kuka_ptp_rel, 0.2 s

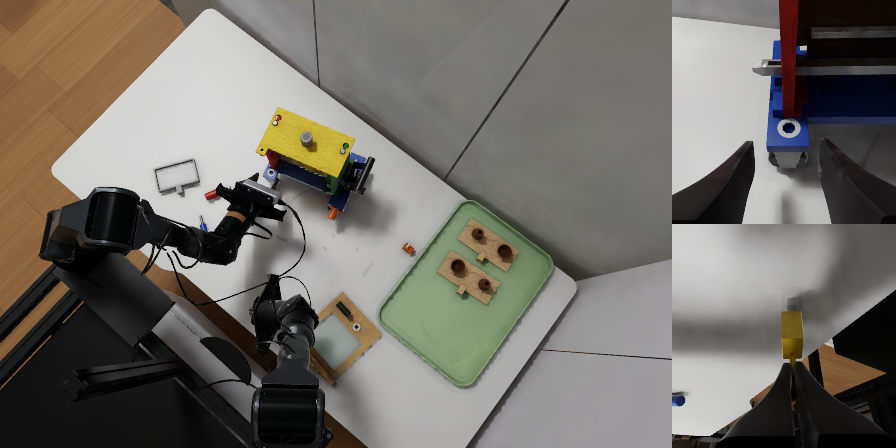R joints 37 103 -36 52 36 51, 129 -70 53, -26 42 -87, -85 -53 0, 3. L joints -55 127 -53 -85 -56 25, 364 109 66, 83 25 -50, 29 -96 0, 45. Camera 204 -239 1191, 16 14 -98, 64 -77 0

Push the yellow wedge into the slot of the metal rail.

R: PTP_REL {A1 -0.60, A2 -1.72, A3 -0.55, A4 -0.97, A5 1.59, A6 -4.08}
R: GRIP(0.0)
L: PTP_REL {A1 -4.26, A2 -4.51, A3 2.56, A4 -5.00, A5 -0.95, A6 2.37}
L: GRIP(45.6)
